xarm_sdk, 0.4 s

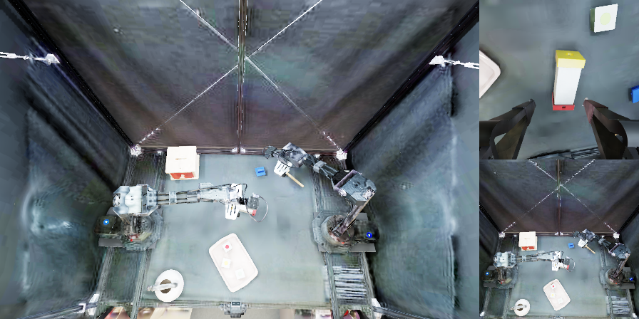R 282 -239 87, -7 -10 -99, -80 60 -1, 53. L 91 1 126, 6 -25 -97, 98 -15 10, 61. Camera -175 8 1144, 44 -1 -90, 1 -100 2
right.set_servo_cartesian([282.3, -239.2, 86.5, -179.6, -7.2, -127.0])
right.set_gripper_position(748)
left.set_servo_cartesian([91.0, 0.7, 125.5, 174.3, 13.9, 79.9])
left.set_gripper_position(850)

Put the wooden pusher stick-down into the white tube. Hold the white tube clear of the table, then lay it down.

right.set_servo_cartesian([299.7, -263.6, 62.0, -180.1, -4.2, -130.9])
right.set_gripper_position(758)
left.set_servo_cartesian([101.1, -16.9, 114.9, 176.2, 5.7, 78.1])
